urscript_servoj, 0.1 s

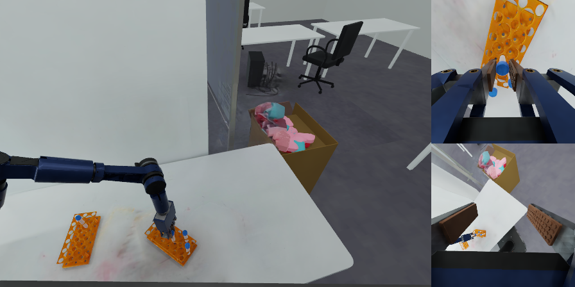R joints 99 -46 -150 -57 -145 -85, 249 -499 711, 57 2 -82, -49 -79 -36, 75. L joints 29 77 -61 104 -55 40, 379 183 134, 1 0 -100, 98 -21 0, 20. Torso joints 328. Base. Camera 17 0 972, 73 0 -68, 1 -100 0
servoj([1.7351, -0.8071, -2.6200, -0.9910, -2.5230, -1.4859]) # right
rq_move(0) # right
servoj([0.5084, 1.3424, -1.0585, 1.8184, -0.9633, 0.6999]) # left
rq_move(187) # left
set_torso([0.328])
set_base([0.000, 0.000, 0.0000])

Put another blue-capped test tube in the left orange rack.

servoj([0.4905, 1.3203, -1.0942, 1.8120, -0.9781, 0.6879]) # left
rq_move(215) # left
set_base([0.000, 0.000, 0.0007])
